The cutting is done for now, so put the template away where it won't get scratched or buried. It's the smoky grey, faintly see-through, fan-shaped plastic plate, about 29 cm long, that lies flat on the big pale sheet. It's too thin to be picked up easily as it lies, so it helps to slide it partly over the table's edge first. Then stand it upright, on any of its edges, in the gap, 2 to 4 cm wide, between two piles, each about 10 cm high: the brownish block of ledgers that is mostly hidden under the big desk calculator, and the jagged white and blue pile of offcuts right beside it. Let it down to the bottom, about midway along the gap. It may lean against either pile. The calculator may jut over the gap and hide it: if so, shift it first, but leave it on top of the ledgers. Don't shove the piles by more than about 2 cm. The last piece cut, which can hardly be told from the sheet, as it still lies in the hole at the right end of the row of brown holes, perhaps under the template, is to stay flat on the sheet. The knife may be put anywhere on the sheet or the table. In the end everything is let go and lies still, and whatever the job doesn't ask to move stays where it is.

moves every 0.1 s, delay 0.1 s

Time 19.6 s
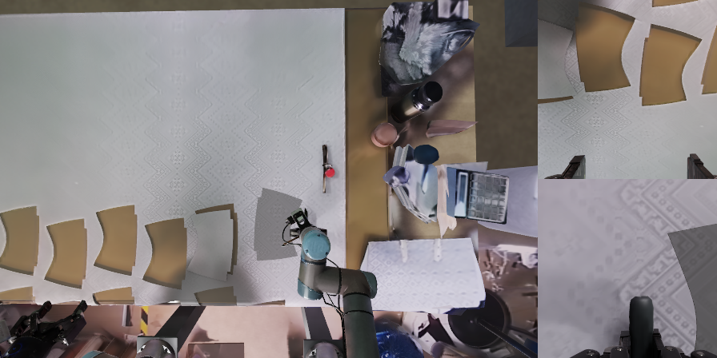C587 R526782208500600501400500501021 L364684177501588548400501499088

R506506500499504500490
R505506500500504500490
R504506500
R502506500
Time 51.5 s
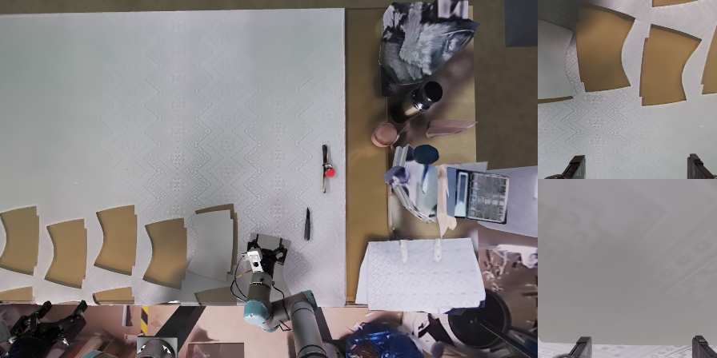C587 R490787202513570570402500518087 L364684177501588548400501499088

R498501487
R498501487
R498501487
R498501487
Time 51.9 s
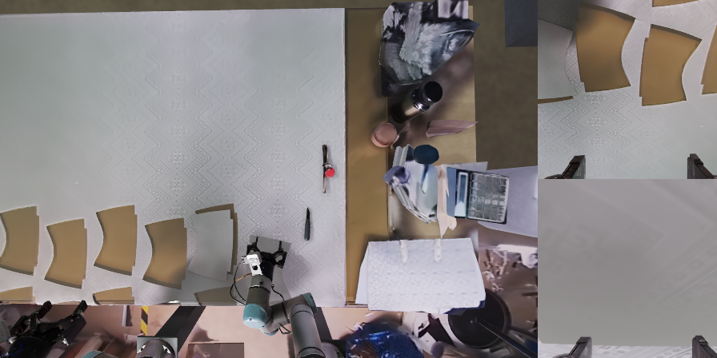C587 R489787199513570570402500518087 L364684177501588548400501499088

R498501487
R498501487
R498501487
R498501487
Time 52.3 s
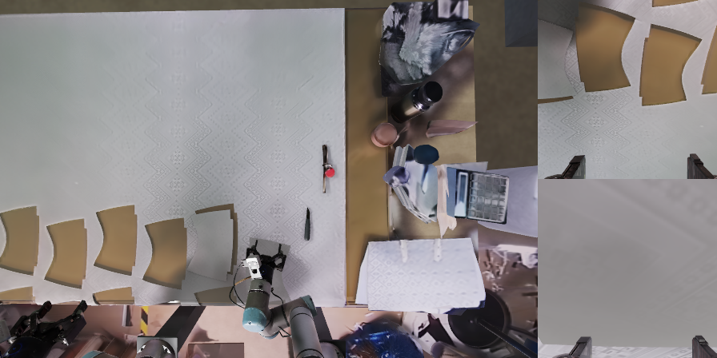C587 R489787196513570570402500518087 L364684177501588548400501499088

R498501487
R498501487
R498501487
R498501487
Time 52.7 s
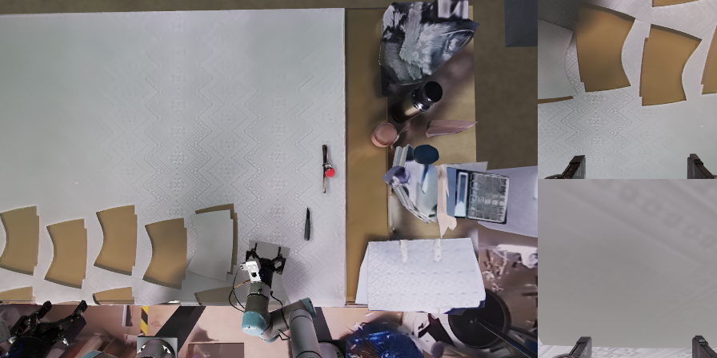C587 R488787193513570570402500518087 L364684177501588548400501499088

R498501487
R497501486
R497501486
R497501486
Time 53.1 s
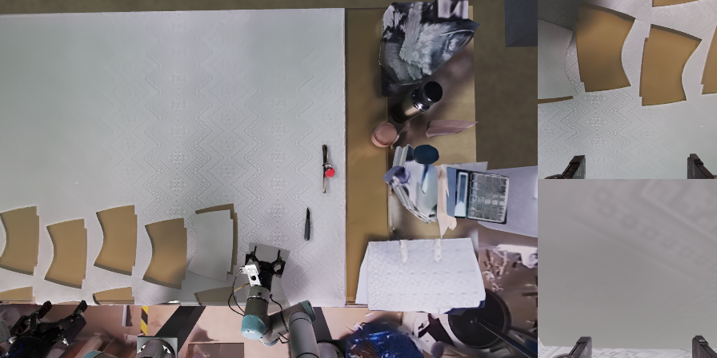C587 R488787190513570570402500518087 L364684177501588548400501499088

R498501487
R498501487
R498501487
R498501487
